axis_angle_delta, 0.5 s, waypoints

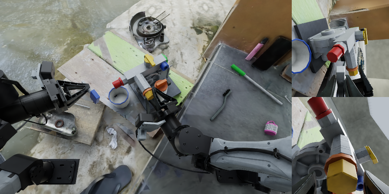R 228 -21 284, 87 49 -3, 23 -35 91, 55. L 239 182 326, 54 -78 -33, 1 -38 92, 10. Camera 54 0 692, 39 0 -92, 0 -100 0

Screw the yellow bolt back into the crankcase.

right position: -0.1 0.2 0.3; rotation: 0.83 -0.27 0.49 0.9; gripper: 5.5
left position: -2.1 -7.7 5.9; rotation: -0.80 -0.12 -0.58 24.5; gripper: 0.0
